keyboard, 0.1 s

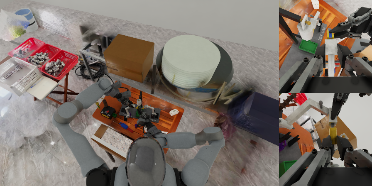R -34 1123 638, -50 -6 86, 51 -82 25, 14. L -74 1099 648, 64 76 -13, 9 -24 -97, 24. Camera 1338, -2 82 57, 100 2 0

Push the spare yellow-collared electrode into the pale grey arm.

R> a2 r1 x14 L> x24
